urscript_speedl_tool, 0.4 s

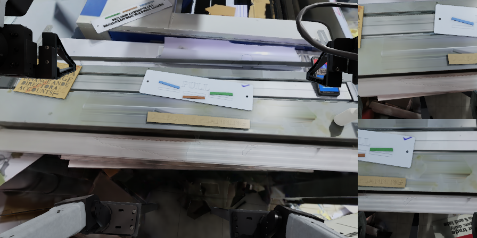R 284 257 203, -1 89 45, 100 3 -4, 98. L -255 242 226, 5 87 49, 100 -1 -8, 98. Camera 565, -2 91 42, 100 3 0

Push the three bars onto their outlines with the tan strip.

speedl(in_tool([-0.033, -0.020, 0.099, 0.21, -0.09, -0.59]), a=5) # right
rq_move(91) # right
speedl(in_tool([0.000, 0.000, 0.000, 0.00, 0.00, 0.00]), a=5) # left
rq_move(0) # left
